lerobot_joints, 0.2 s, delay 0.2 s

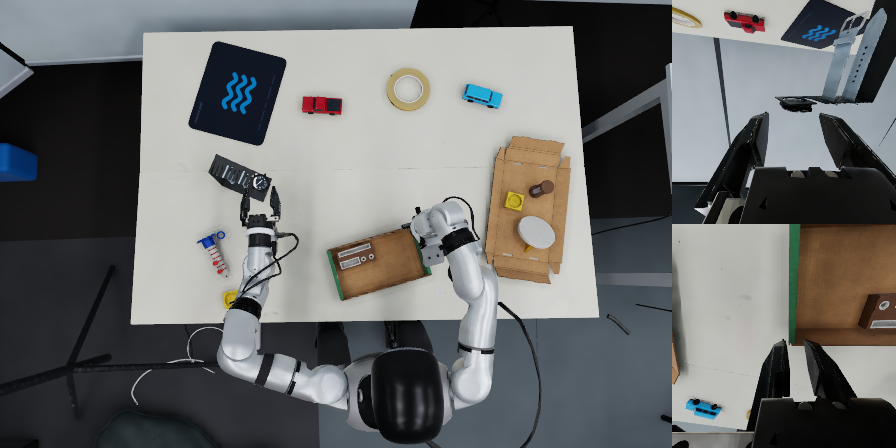R joints -110 -29 117 55 -22 -75 27, 325 -96 82, 0 -3 -100, -23 97 -3, 19. L joints -90 87 -112 -2 69 30 -9, 417 273 192, 98 -1 -18, -1 99 -11, 55. Camera 224 109 1222, 11 0 -99, -4 -100 0
{"right_j1.pos": -109.7, "right_j2.pos": -28.5, "right_j3.pos": 117.1, "right_j4.pos": 54.8, "right_j5.pos": -22.3, "right_j6.pos": -74.6, "right_j7.pos": 26.8, "right_grip.pos": 24, "left_j1.pos": -90.2, "left_j2.pos": 87.0, "left_j3.pos": -111.8, "left_j4.pos": -1.8, "left_j5.pos": 69.5, "left_j6.pos": 30.2, "left_j7.pos": -9.0, "left_grip.pos": 69}

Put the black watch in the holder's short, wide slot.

{"right_j1.pos": -109.7, "right_j2.pos": -28.5, "right_j3.pos": 117.1, "right_j4.pos": 54.8, "right_j5.pos": -22.3, "right_j6.pos": -74.6, "right_j7.pos": 26.8, "right_grip.pos": 22, "left_j1.pos": -90.1, "left_j2.pos": 85.9, "left_j3.pos": -111.6, "left_j4.pos": -0.3, "left_j5.pos": 68.8, "left_j6.pos": 29.8, "left_j7.pos": -8.6, "left_grip.pos": 67}
